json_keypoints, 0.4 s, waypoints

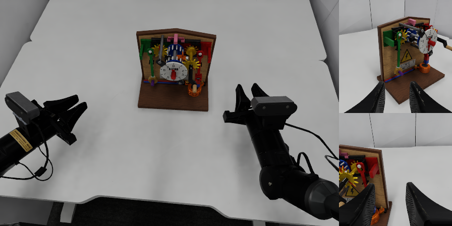R 362 -190 241, 97 22 -9, 21 -97 -9, 31. L 296 203 220, 82 -54 -17, -55 -84 0, 24. Camera 16 -43 702, 50 5 -87, 10 -99 0
{"right": {"points": [245.3, -215.7, 251.4, 356.7, -165.0, 242.9, 367.3, -214.6, 238.5]}, "left": {"points": [197.2, 268.5, 240.5, 283.7, 184.9, 220.3, 308.2, 222.1, 220.3]}}

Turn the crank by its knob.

{"right": {"points": [213.3, -264.1, 252.5, 312.1, -191.6, 244.9, 333.1, -238.7, 244.1]}, "left": {"points": [197.3, 268.6, 240.6, 283.4, 184.4, 220.3, 308.6, 222.5, 220.2]}}
